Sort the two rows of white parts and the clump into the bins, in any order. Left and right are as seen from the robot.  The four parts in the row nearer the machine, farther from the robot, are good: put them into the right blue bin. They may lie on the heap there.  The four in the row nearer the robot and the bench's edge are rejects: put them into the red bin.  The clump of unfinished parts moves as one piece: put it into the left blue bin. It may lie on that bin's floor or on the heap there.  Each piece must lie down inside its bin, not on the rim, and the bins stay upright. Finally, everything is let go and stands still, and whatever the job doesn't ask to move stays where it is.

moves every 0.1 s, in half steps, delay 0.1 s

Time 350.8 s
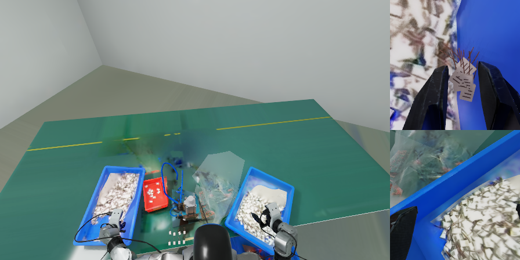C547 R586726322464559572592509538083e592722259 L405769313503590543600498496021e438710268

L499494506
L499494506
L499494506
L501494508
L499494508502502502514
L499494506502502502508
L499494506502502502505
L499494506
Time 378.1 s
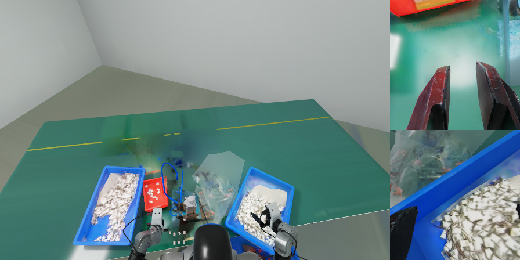C547 R586726322464559572592509538083e592722259 L459758314497584553600499507018e443720251

L526506481498504496500
L524508482496502496500e497492492
L525508484496502498500e495490494
L525510484496502496500
L526508481496502496500
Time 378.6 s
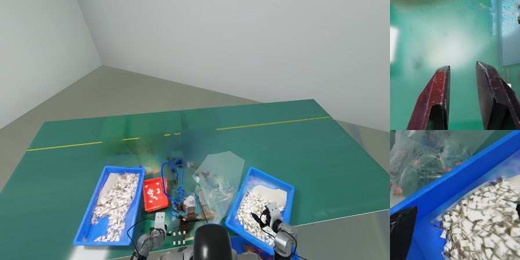C547 R586726322464559572592509538083e592722259 L464761309498587549600499505018e443719249

L524508482496502498500
L526508479496502498500
L528510479496502496500
L526510479496502496500e500494496
L524508480496500496500e498494498
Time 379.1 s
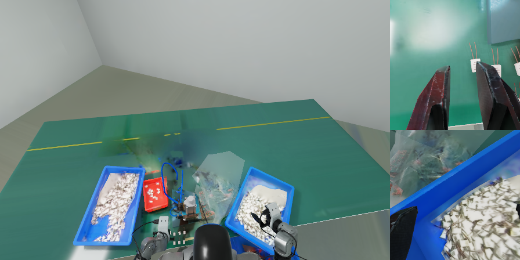C547 R586726322464559572592509538083e592722259 L468764303500590544600498503018e444720248

L524508480494500499500
L524506482
L521504488
L519502488498500498500
L517502488496500500500e498498504
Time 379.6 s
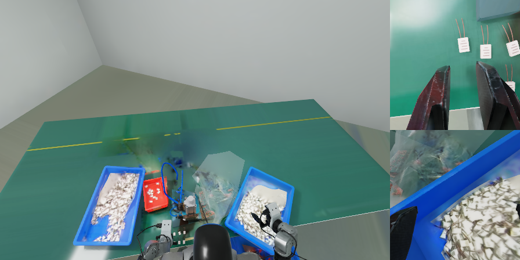C547 R586726322464559572592509538083e592722259 L472766299500592539600498503018e445720247

L519502486
L523502484496500496500
L517500490
L515500490498498498500
L517500490
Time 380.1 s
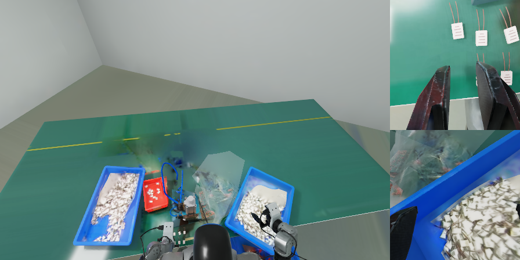C547 R586726322464559572592509538083e592722259 L474768295499593536600500504018e445720247

L517500490498498496500
L515498490e496496502
L513498491e494494505
L515498492500500498500
L516498496
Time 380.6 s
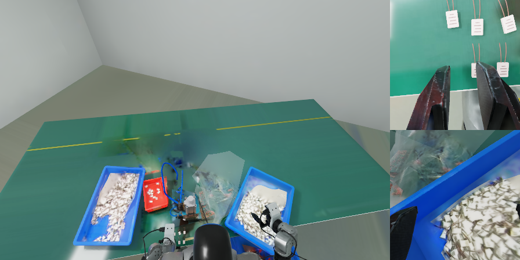C547 R586726322464559572592509538083e592722259 L475768293498594534600500505018e445720247

L514498495
L514498495500500498500
L512498495
L512498495500498498500e495496507
L514496495e495494507
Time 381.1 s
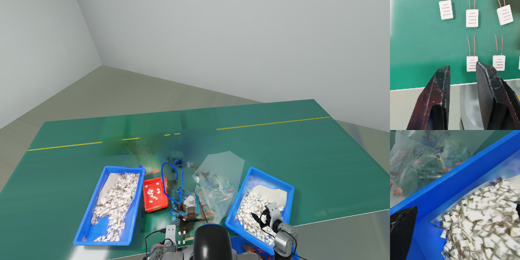C547 R586726322464559572592509538083e592722259 L477769292498595532600500505018e445721247

L514496495500498498500
L514496495
L512496495498498498500
L514496495
L514498495
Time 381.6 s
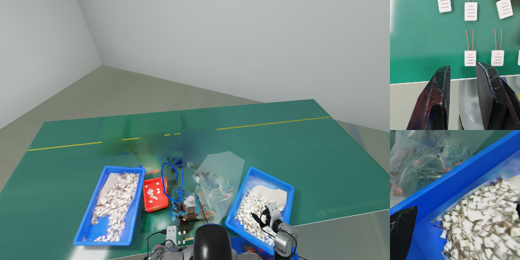C547 R586726322464559572592509538083e592722259 L477769290496595531600502506018e445720248

L514498495
L510496499e494494505
L508494501e494494505
L508494501
L510496501
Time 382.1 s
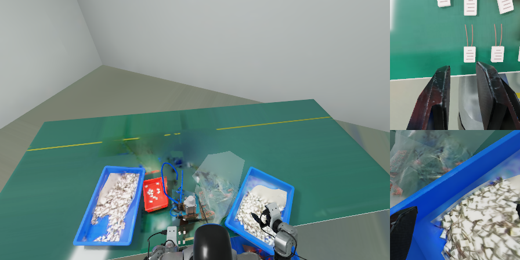C547 R586726322464559572592509538083e592722259 L478769289496595529600502507018e444720248

L510496501
L510494503
L510494503
L510496501
L510496501
L508496501
L508496501
L508494501
L509498505
L509502507
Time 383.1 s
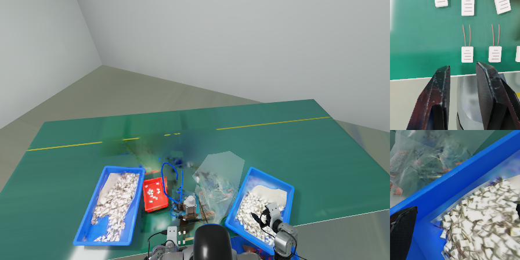C547 R586726322464559572592509538083e592722259 L478769290497595530600501507018e445721248

L509506507
L507506505
L509504507
L509504507
L509506507e495500513
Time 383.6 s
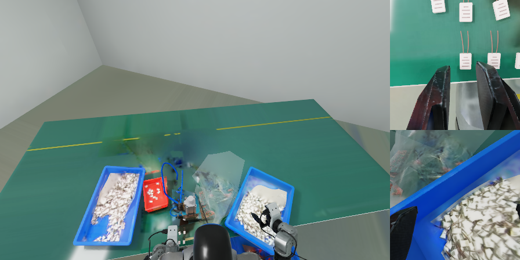C547 R586726322464559572592509538083e592722259 L479771291497595530600501507018e445722249

L507506505e495498511
L509504505
L508504503
L508504503
L506506503
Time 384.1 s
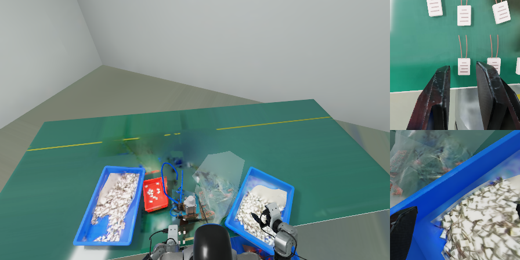C547 R586726322464559572592509538083e592722259 L479772292497595530600502506018e445722251

L506506501
L506506501
L506504501
L508502501
L506500501
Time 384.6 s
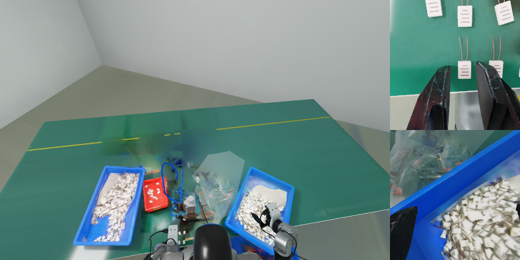C547 R586726322464559572592509538083e592722259 L479774292497595530600501507018e445723251

L506500499
L506500499
L506500499
L506500499
L506500499
L506500499
L506500497
L506500499
L506500499
L506500497
L506500497
L506500499500500498482
L506500499500500498482
L502500498500500500492
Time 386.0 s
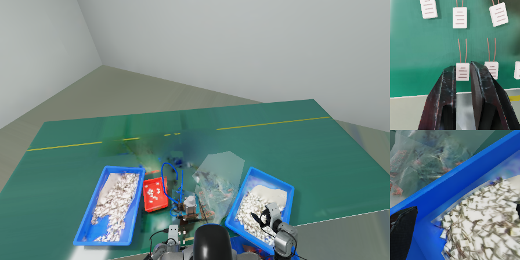C547 R586726322464559572592509538083e592722259 L480774292498595531600500506009e445723251

L502500498500500498492
L502500498500500498492
hold
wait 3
L497490506504502500492
L491482515506504499492
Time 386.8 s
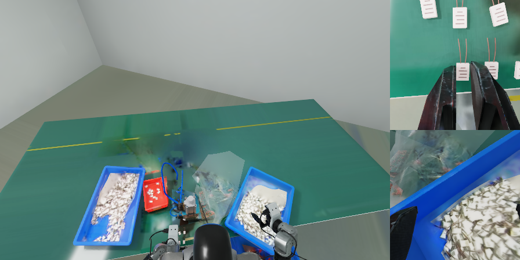C547 R586726322464559572592509538083e592722259 L479774292498595531600500506009e445722251

L490474519508506497492
L494470523509506493492
L494470523509506493492
L495470527512504495492
L495472527512502495492
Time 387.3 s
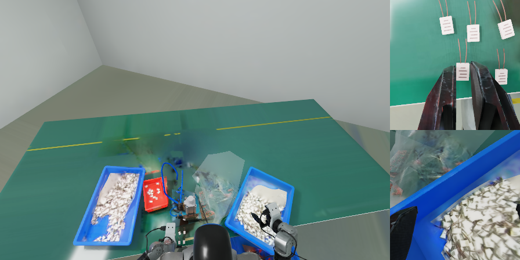C547 R586726322464559572592509538083e592722259 L476770295500594535600500502009e442717252

L493472527512502495492
L489472529512502497492
L489474531512502497492
L489474531512500497492
L487476529512500497492
